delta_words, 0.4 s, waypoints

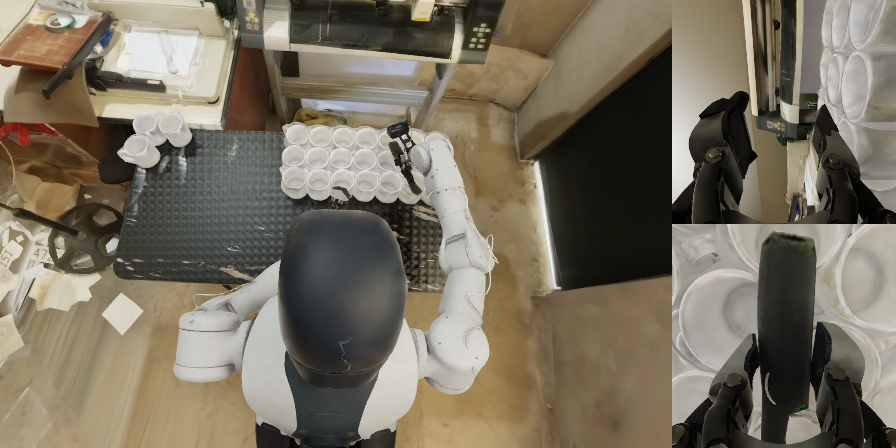R 246 1115 601, -19 88 43, 91 -1 42, 41. L 29 1042 432, 38 0 92, 0 100 0, 46. Camera 1220, 1 95 30, 100 -1 0

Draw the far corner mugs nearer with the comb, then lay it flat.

R right 1 up 44 tipaway 0 close 41 L right 0 tipaway 0 close 1
